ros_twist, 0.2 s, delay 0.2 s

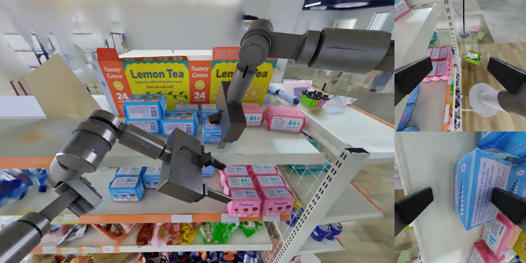R 543 -82 403, 40 11 -91, 91 6 41, 94. L 342 -69 384, 5 -79 -61, -100 -1 -8, 93. Base. Head 0 33. Camera 55 0 733, 84 0 -55, 0 -100 0

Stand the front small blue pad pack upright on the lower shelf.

right_twist: {linear: {x: 0.022, y: -0.049, z: 0.053}, angular: {x: 0.47, y: 0.35, z: 0.10}}
right_gripper: {position: 0.094}
left_twist: {linear: {x: 0.000, y: 0.000, z: 0.000}, angular: {x: 0.00, y: 0.00, z: 0.00}}
left_gripper: {position: 0.093}
cmd_vel: {linear: {x: 0.000, y: 0.000}, angular: {z: 0.00}}
head: {pan: 0.00, tilt: 0.00}
